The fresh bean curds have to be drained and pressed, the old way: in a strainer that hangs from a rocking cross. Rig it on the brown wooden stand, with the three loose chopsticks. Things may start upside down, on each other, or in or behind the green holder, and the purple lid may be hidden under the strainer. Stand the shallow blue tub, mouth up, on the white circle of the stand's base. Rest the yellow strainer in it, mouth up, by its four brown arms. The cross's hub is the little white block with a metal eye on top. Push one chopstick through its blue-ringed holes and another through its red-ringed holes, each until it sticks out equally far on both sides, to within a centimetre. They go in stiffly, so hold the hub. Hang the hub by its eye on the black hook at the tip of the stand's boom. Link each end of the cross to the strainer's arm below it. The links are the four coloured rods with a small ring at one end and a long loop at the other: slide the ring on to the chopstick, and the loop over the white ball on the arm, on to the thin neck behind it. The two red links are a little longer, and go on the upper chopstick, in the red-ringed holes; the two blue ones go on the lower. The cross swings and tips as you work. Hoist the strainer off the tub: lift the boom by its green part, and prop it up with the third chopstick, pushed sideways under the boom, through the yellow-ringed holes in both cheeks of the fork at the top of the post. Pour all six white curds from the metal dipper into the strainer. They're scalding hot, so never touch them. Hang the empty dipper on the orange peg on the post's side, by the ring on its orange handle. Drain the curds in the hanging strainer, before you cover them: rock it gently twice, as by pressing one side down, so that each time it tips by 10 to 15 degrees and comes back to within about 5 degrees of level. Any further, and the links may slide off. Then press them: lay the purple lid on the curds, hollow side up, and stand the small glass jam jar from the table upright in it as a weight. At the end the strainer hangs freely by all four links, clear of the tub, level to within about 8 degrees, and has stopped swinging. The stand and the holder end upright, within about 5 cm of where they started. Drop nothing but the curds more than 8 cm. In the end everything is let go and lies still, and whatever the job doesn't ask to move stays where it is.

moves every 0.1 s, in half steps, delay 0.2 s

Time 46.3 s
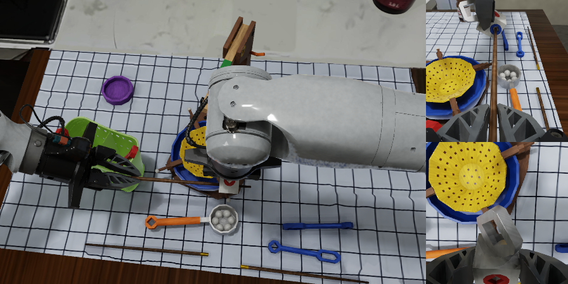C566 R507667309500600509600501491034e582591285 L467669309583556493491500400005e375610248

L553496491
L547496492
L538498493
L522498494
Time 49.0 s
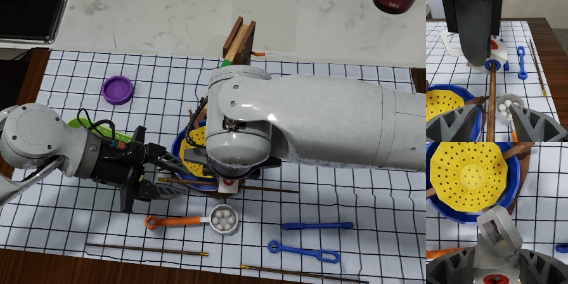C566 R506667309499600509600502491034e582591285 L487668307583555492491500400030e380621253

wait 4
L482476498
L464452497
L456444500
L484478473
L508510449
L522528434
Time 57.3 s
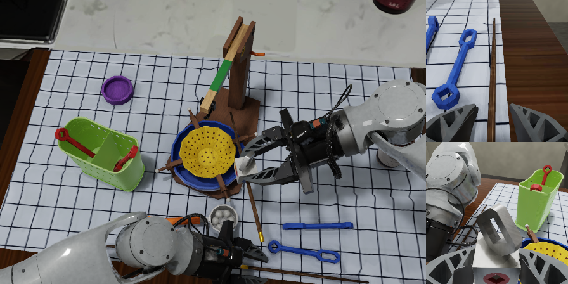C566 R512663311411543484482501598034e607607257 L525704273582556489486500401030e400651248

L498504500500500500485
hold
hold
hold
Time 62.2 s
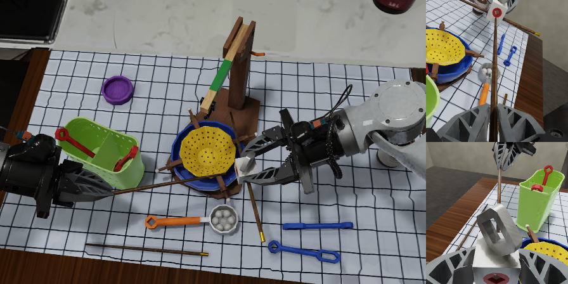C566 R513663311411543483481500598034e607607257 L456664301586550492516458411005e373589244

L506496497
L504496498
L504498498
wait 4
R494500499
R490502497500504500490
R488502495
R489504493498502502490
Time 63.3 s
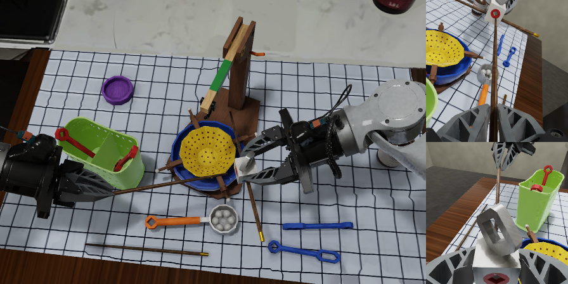C566 R512663311411543484482500598034e607607257 L456663300586550491515458411005e373589244

R490504495
R488502495
R486500495
R485502493
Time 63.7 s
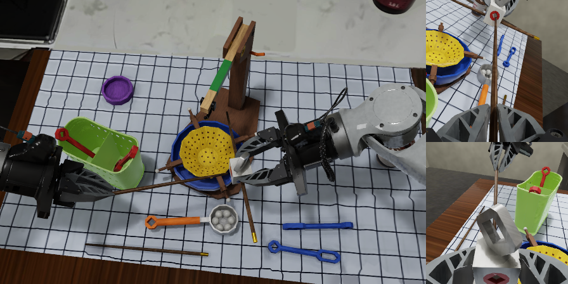C566 R510663310411542485484500599034e607608257 L456663300586550491515458411005e373589244

R487502493
R485502493
R485500491
R487498491
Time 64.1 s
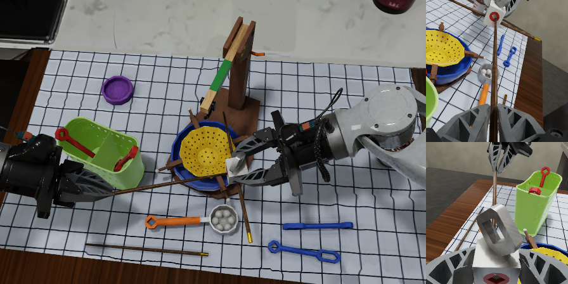C566 R508663311411543486484500599034e606608258 L456664301586550492516458411005e373589244

R489498491
R489498491 L502496500
R489496491 L502496500
R489496491 L502496500
R489496491 L502496500
R489496491 L502496500
R489496491 L502496500
R489496491 L504496500
R489496491 L504496500
R489496491 L504496500
R489496491 L504496500
R489496491 L504496500
R495496492 L504496500
R501496494 L504496500
R504498496 L504496500
R508498497
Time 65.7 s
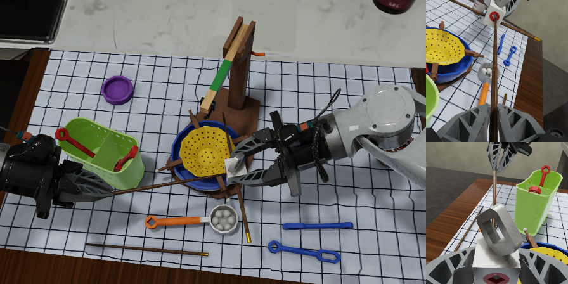C566 R508663310411543486484500599034e606608258 L456664300586550491516458411005e373589244

R510498499
R512500501
R510500501
R506500501
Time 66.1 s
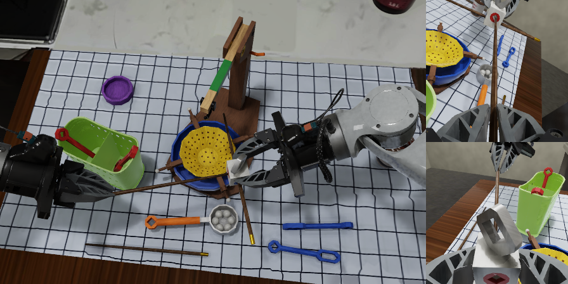C566 R509663310411542484483500599034e607608257 L456663300586550491515458411005e373589244

hold
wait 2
R502498498
R504498496
R496498496
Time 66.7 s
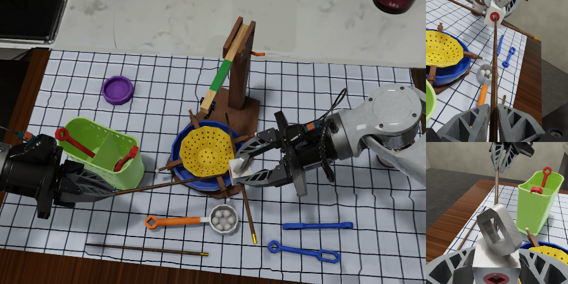C566 R510663310411542485483500599034e607608257 L456663300586550491515458411005e373589244

R490498497
R488500495
R486500495
R486500495
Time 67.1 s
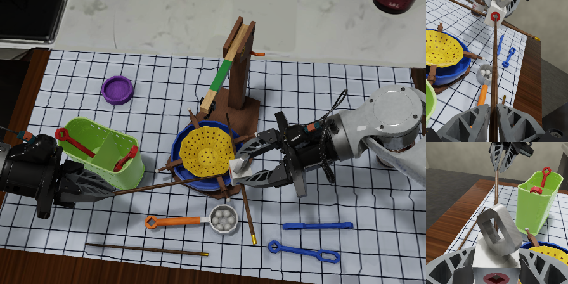C566 R510663310410542485484500599034e607608257 L456663300586550491515458411005e373589244

R486500495
R490500495
R494502497
R496502498
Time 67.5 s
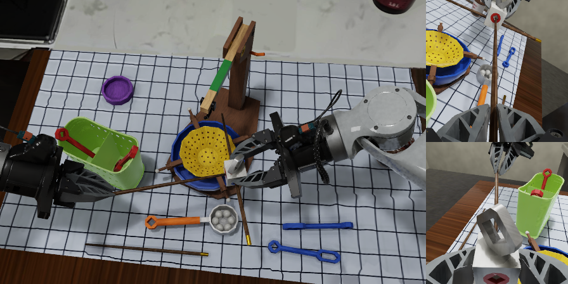C566 R508662309410542485484500599034e607608257 L456663300586550491515458411005e373589244

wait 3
L510500503
L520498504
L528496504
L530496501
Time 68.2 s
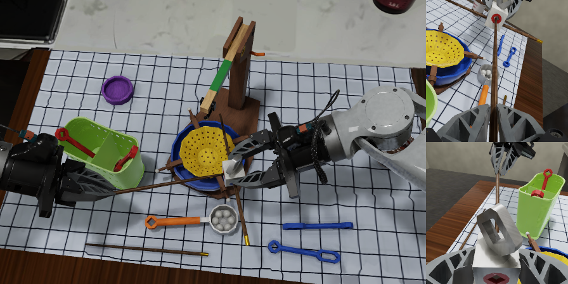C566 R507662309410542485484500599034e606608258 L457663301586550491516458411005e373591243

L543496504
L553496508
L559492511
L559490511
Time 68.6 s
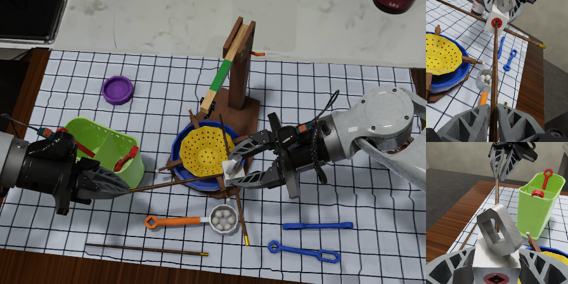C566 R507663309410542485484500599034e606608258 L464664302586551491516457411005e373602243

L559492509
L559494509
L555496507
L545496506
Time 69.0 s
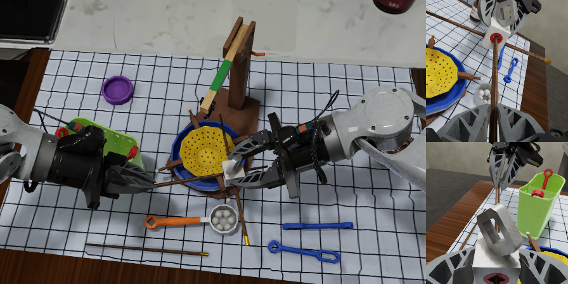C566 R507663309410542485484500599034e606608258 L475663304586550491516458411005e377618244

L537498505
L522498502
L518498500
L518500502
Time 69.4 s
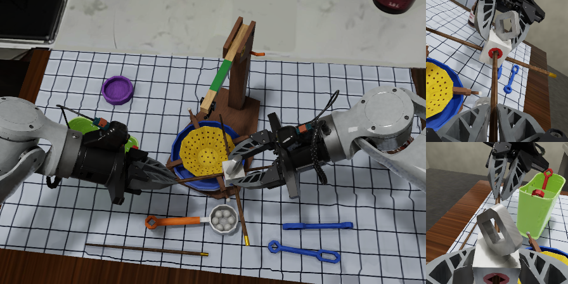C566 R507663309411542485484500599034e606608258 L483663305586550491516458411005e381627247

L518500502
L516500501
L514500501
L514500501
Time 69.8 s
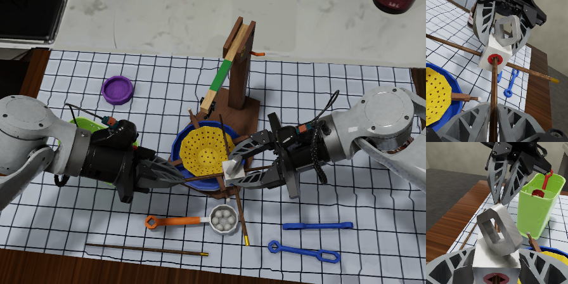C566 R507663309410542485484500599034e606608258 L487663306586550491515458411005e382629249

L514500501
L514500501
L508500499e499494510
Le497490506
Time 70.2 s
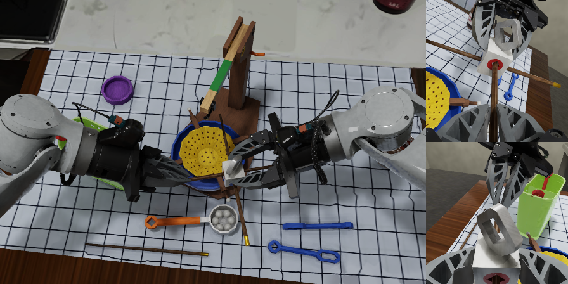C566 R507663309410542485484500599034e606608258 L489663306586550491515458411005e383631250

hold
hold
hold
R508472495502510500490 L502500498500500502526
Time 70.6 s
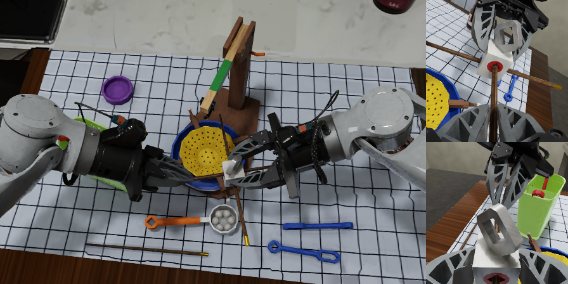C566 R507663309410542485484500599034e607608257 L490663306586550491515458411005e383630251

R513442489502518500490 L500500498500500502526
R517430491502518502490 L500498498500502500518
R516442495502526502490
R512450497502536502490
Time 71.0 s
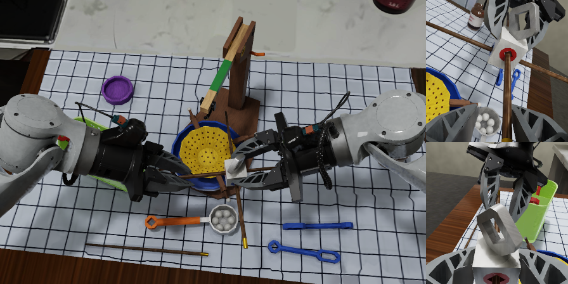C566 R508656307409542492491500600034e610605251 L490663306586550491515458411028e383630251

R508464497502538502490
R504472500502536502490 Le494486504
R500484504500536502490 L484480501e484468501
R495492508500536502490 L464460503
